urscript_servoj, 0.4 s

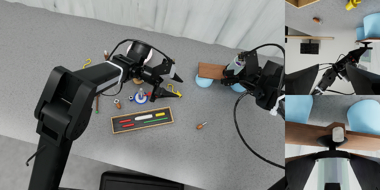R joints -13 120 68 10 -21 -18, 518 -313 116, 73 19 -65, -24 97 0, 56. L joints -23 137 95 -12 70 54, 402 -93 153, -20 -94 -27, 98 -20 -3, 58. Camera 133 12 743, 36 2 -93, 11 -99 2
servoj([-0.2319, 2.0916, 1.1856, 0.1795, -0.3594, -0.3173]) # right
rq_move(84) # right
servoj([-0.4018, 2.3933, 1.6535, -0.2133, 1.2260, 0.9366]) # left
rq_move(78) # left

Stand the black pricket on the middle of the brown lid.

servoj([-0.2333, 2.0900, 1.1849, 0.1777, -0.3576, -0.3188]) # right
rq_move(49) # right
rq_move(75) # left
